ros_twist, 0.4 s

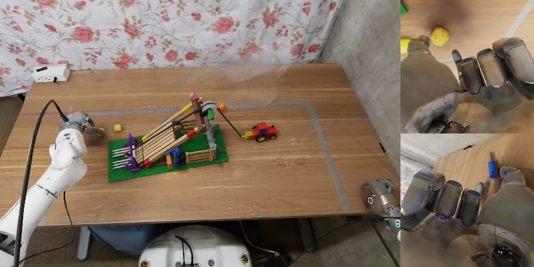R 359 -654 21, 53 -75 -40, -82 -57 -1, 36, tips -47 -141 241, -44 -187 241, -19 -148 138, 2 -149 134, 22 -157 126. L 658 363 40, 15 -14 -98, 67 74 0, 44, tips -76 141 227, -75 195 227, -35 155 127, -17 158 124, 2 165 116. Camera 33 -8 896, 56 -3 -83, -6 -100 0

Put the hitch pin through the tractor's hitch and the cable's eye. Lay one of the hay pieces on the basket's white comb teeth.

right_twist: {linear: {x: 0.011, y: -0.014, z: -0.013}, angular: {x: 0.00, y: 0.00, z: 0.02}}
right_gripper: {position: 0.025}
right_thumb: {thumb_x: 0.009, thumb_y: -0.017, thumb_z: -0.005}
right_index: {index_x: 0.004, index_y: 0.012, index_z: -0.003}
right_middle: {middle_x: 0.000, middle_y: 0.000, middle_z: 0.000}
right_ring: {ring_x: 0.000, ring_y: 0.000, ring_z: 0.000}
right_little: {little_x: 0.000, little_y: 0.000, little_z: 0.000}
left_twist: {linear: {x: 0.003, y: -0.001, z: -0.027}, angular: {x: -0.02, y: -0.02, z: 0.00}}
left_gripper: {position: 0.039}
left_thumb: {thumb_x: 0.002, thumb_y: 0.004, thumb_z: -0.001}
left_index: {index_x: 0.000, index_y: 0.000, index_z: 0.000}
left_middle: {middle_x: 0.000, middle_y: 0.000, middle_z: 0.000}
left_ring: {ring_x: 0.000, ring_y: 0.000, ring_z: 0.000}
left_little: {little_x: 0.000, little_y: 0.000, little_z: 0.000}
